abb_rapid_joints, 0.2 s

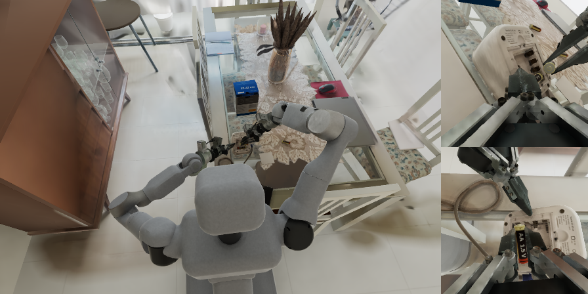R joints -109 -64 41 86 86 20 -48, 516 -129 79, 1 59 -81, 99 10 9, 14. L joints 15 -52 34 -107 -87 20 -17, 532 -91 59, 54 -76 -38, -59 -65 47, 0. Camera -155 23 1143, 53 -3 -85, -9 -100 -3
T_ROB_R: MoveAbsJ [-109.1,-63.5,41.2,85.5,86.3,20.5,-48.3], vmax, fine, tool0;
T_ROB_R: g_MoveTo 13.5;
T_ROB_L: MoveAbsJ [15.4,-51.8,34.3,-107.2,-87.3,19.7,-16.6], vmax, fine, tool0;
T_ROB_L: g_MoveTo 0.0;

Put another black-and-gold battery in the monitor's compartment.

T_ROB_R: MoveAbsJ [-110.2,-64.0,41.8,85.3,85.7,21.6,-47.1], vmax, fine, tool0;
T_ROB_R: g_MoveTo 0.0;
T_ROB_L: MoveAbsJ [16.2,-52.0,35.0,-106.1,-86.0,18.7,-15.3], vmax, fine, tool0;
